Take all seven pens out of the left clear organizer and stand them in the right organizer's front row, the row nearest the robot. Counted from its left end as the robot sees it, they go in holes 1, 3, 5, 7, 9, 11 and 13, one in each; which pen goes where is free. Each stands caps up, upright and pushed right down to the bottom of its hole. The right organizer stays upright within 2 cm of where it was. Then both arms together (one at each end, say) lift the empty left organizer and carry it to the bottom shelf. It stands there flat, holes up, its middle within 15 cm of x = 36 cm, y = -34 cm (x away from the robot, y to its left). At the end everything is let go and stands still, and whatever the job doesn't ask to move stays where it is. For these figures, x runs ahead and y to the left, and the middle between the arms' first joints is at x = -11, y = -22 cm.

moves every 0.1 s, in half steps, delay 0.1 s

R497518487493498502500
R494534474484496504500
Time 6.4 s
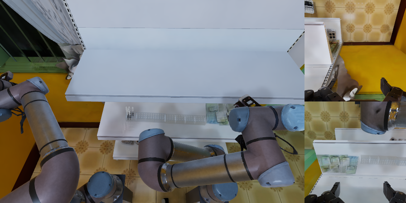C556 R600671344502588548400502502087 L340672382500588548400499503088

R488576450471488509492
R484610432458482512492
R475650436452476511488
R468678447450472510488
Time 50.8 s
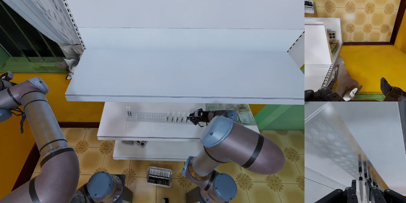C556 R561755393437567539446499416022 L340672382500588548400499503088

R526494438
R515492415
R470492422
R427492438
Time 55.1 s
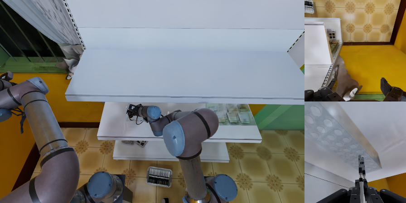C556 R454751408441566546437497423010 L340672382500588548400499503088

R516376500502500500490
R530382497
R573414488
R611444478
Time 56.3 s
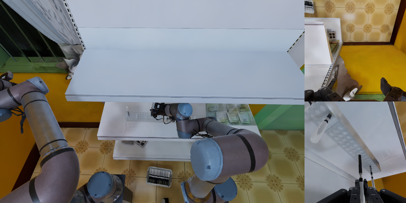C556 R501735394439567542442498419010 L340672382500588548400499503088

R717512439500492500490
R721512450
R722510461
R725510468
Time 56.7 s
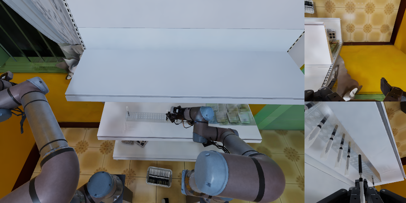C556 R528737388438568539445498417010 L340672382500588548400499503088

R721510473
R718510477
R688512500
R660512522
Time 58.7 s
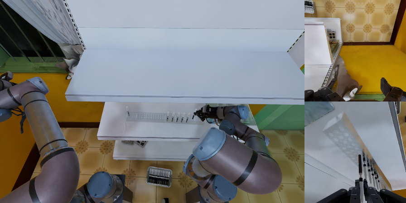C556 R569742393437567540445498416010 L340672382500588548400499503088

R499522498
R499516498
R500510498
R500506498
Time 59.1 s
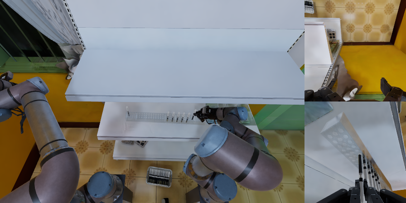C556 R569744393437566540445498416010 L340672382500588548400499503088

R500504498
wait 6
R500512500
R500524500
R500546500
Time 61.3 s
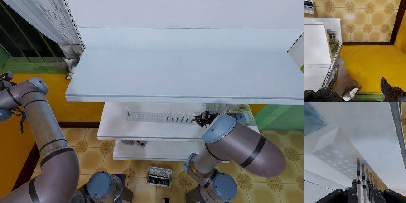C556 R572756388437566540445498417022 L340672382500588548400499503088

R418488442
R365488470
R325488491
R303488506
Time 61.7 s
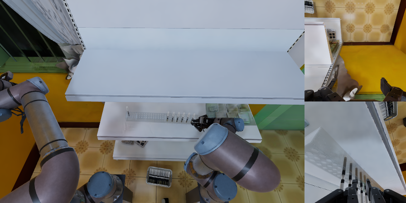C556 R558755382437567540445498417022 L340672382500588548400499503088

R288486513
R281488517502502500500
R279488519502506500500
R280490521502512500500
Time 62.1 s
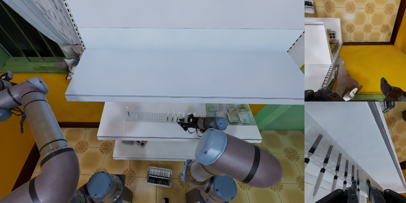C556 R536754384437567540445498417022 L340672382500588548400499503088

R282490523501518502500
R280490529501528502500
R278492531501534502500
R275494534500540502500
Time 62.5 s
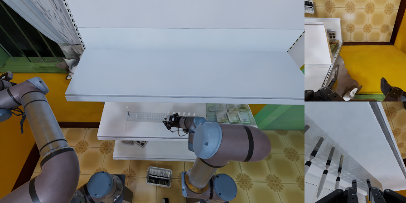C556 R510754387441567545438498422022 L340672382500588548400499503088

R272494535501544502500
R270494537501546502500
R270494537501546502500
R277492541501544502500
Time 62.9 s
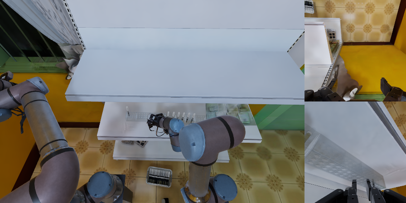C556 R484755391450568554425498434022 L340672382500588548400499503088

R284492547500542502500
R326492553500532500500
R364492558500522500500
R410492545500514500500
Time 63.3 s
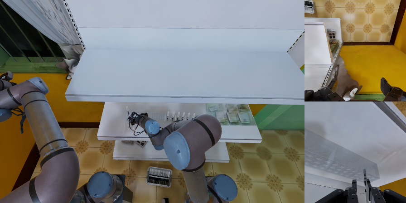C556 R460754397459567562415498447022 L340672382500588548400499503088

R447494532500508500500
R472494520
R487494511
R494494507
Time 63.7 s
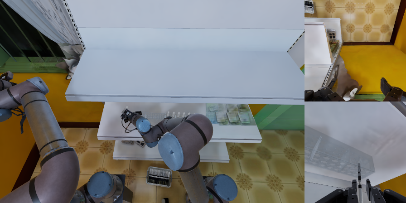C556 R454754401461567563414498449022 L340672382500588548400499503088

R497494505
R497494503
R500494502
R500496502
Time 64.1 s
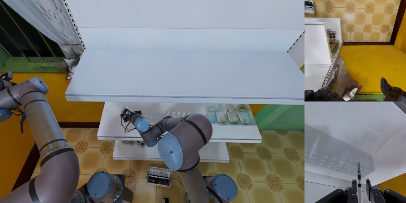C556 R453754401462568563414498450022 L340672382500588548400499503088

hold
R500496500
hold
hold
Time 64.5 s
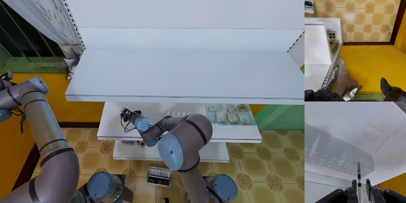C556 R453754401461568563414498450022 L340672382500588548400499503088

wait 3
R492502516 L513508497500504502500
R485502535 L527518492499510504500
R478502546 L549540486496518507500
R475504551 L569558478496526509500
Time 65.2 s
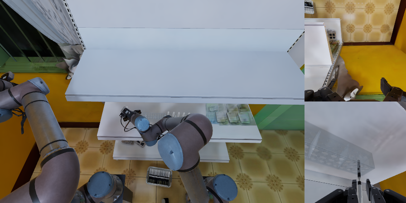C556 R452753404461567563414498450022 L342674381501588547400497507088

R480504540500500500491 L585586472495532513500
R485504527500500500491 L595606468495536513500
R492504516500500500478 L597626467494538515500
R496506509500500500478 L597638467494538515500
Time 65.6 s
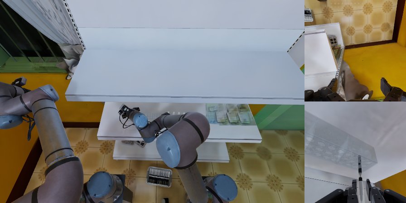C556 R450753408461567563414498449016 L353686377503589545403492521088

R499480506500500500481 L593646468495538513500
R499452504500500500487 L591650467495536513500
R501414502500500500490 L586652468495536513500
R501380502500500500490 L586652468495536513500
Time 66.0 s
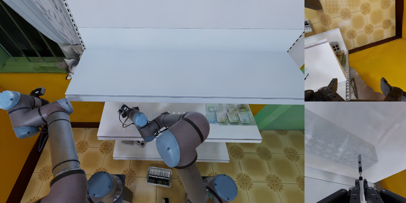C556 R449751409461567563414498449010 L363701374504590542407488534088

R515376500500500500490 L586654470493536513500
R528382497 L586654470493536513500
R571414487500496500490 L587654473491538512495
R611444478500492500490 L589652473491540512495
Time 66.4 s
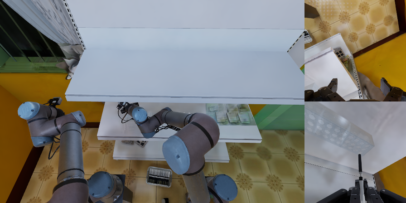C556 R451736409461567563414498449010 L373720371506592539414485548088

R652474460500482500490 L594650478489544512494
R681494445500472500490 L597648483486546513490
R699502432500464500490 L604640495484552515500
R709508425500458500490 L612636507482556516500
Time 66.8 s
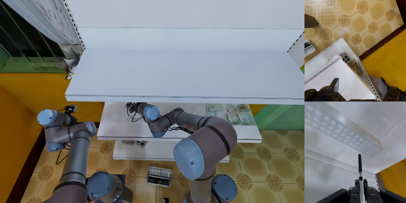C556 R473734404455568558420498441010 L386740369508594532427484566081

R712510419502456500490 L619620528479560517500
R713512417502454500490 L623606543477562519500
R713514417502456500490 L628584563477562519500
R714514422502458500490 L633568577476562521500
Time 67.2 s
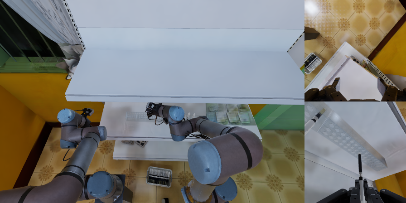C556 R496735396446568550431498428010 L398752372508597523444485582078

R715512431501466502490 L636550590476560521500
R717512439501472502490 L639538597478558521500
R720510452501482502490 L642528598479556519500
R722508461501490502490 L644522598481552520500
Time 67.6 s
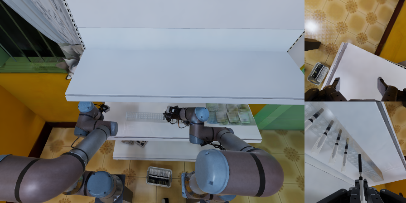C556 R523737389440568542442498419010 L415758383504599512467490594078

R723508467 L649516595481550520500
R724508472 L650512593483548520500
R721508473 L650508585485544519500
R718508477 L647506578485540517500
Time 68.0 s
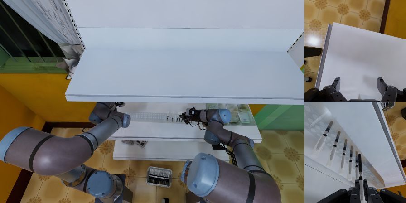C556 R554738385439568540443498418010 L434759396496600503490496599078

R688510498 L626504565488534516500
R658512519 L609502552491528512500
R613518541 L579500537494520509500
R579520555 L558500525496516507500
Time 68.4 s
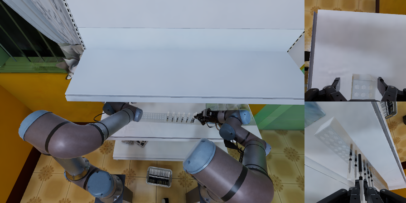C556 R572739386438567541443498418010 L447760402491600500501500600078

R548518547 L537500516497510505500
R527512534 L522500510497506503500
R514508520 L511500505
R504504509 L505500503
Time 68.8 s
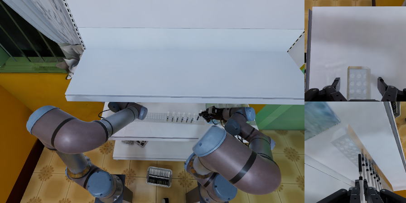C556 R578741392438567541443498418010 L451760404489599499505502600078

R501502504
hold
hold
hold
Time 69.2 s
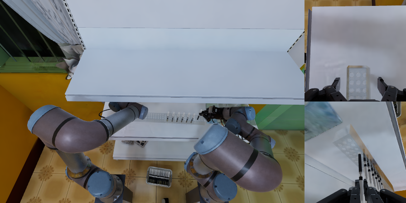C556 R579741392438567541443498418010 L451760404489599499506502600078

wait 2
R498502500 L499520498
R498506500 L495538497
R498512500 L493554496
R496520499 L491566496
R498534500 L490562498
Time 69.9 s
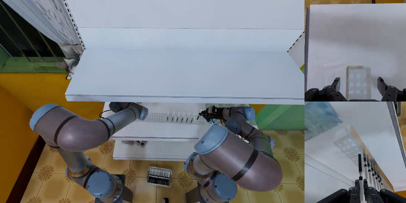C556 R578742392438567541443498418010 L451764404489599499506502600078

R498546500 L490558498
R498558500 L492542498
R499568498 L494528499
R499564498 L496516499500500500460
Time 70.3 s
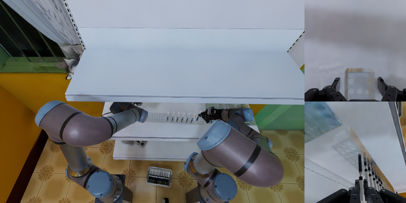C556 R578748392438567541443498418010 L450770404489599499506502600078

R499560498 L496508499500500500460
R499542498500500500514 L498502500500500500460
R498528500500500500512
R498516500500500500512 L500496500500498500460
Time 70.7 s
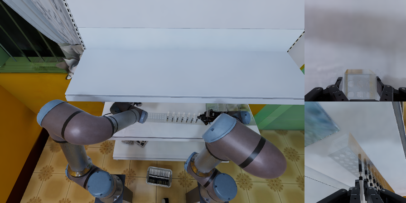C556 R578754392438567541443498418010 L450771404489599499506502600058

R500508500500500500512 L500494498500498500460
R515502481500498500511 L492494500500504500460
R530498462 L485494500500508500460
R520494429500488502500 L475496500502516500490
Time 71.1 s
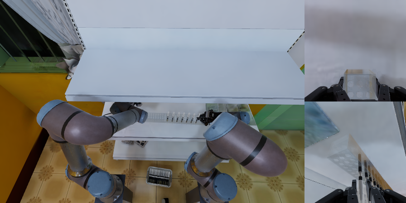C556 R579755391438567541444498417022 L449771404489599499506502600058

R505492400500480500500 L468496502502520500490
R451494399500476502509 L462498503502524499490
R406496408501474502510 L460498502500524498490
R355502439501478504517 L458498504500526498490
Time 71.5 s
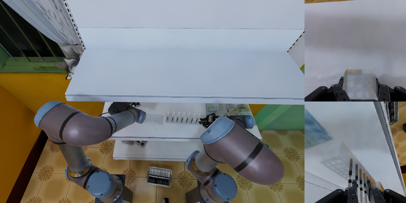C556 R577754381435567536450498413022 L445771404489599500514502599058

R318506462503482505517 L458498504500526500490
R292510483503486505521 L458498504500526500490
R279512494503488505515 L458498502500526500490
R275512499503490505518 L458498502502526500490
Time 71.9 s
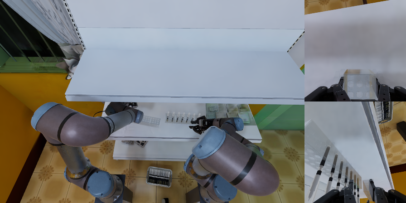C556 R556755377432566532457498410039 L440771404489599501525502597058

R275512499503490505514 L458498502502526500490
R279512500503492505520 L462498503502524499490
R282512499503492505515 L466498504500520498490
R284512499501494504523 L477498502500514498490
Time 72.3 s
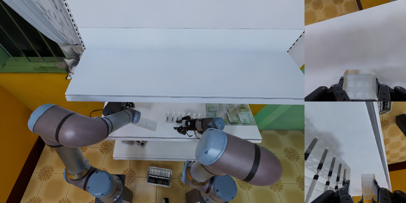C556 R526757378429564530460499408054 L435771404489599502535502594058

R286514500501496504519 L487498503500510500490
R316512503501498502520 L493496502
R345510502500500502514 L498496501
R392508502500500502510
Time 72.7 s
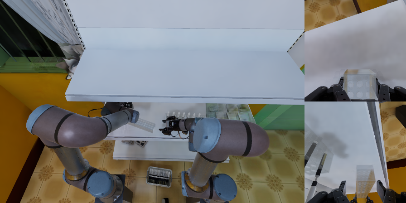C556 R505759378428563529462499408072 L433771404490599502538502592058

R434504500
R465502501
R483502502
R493500502
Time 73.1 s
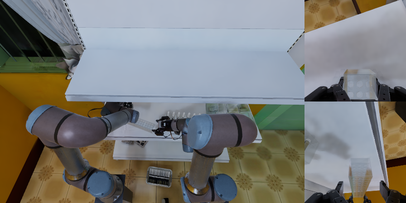C556 R497759378428563529462498408076 L433771404489599502539502592058

hold
hold
hold
hold
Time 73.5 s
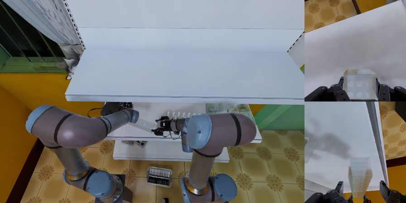C556 R497759378428563529462498408076 L433771404489599503539502592058

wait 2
R493516502
R486530505
R479546509
R473558510
R470556511
R473552510
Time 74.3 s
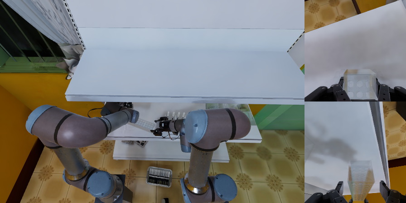C556 R494766379428563529462498408076 L433771404489599502539502592058

R473544510
R475538508
R480528505
R486518505
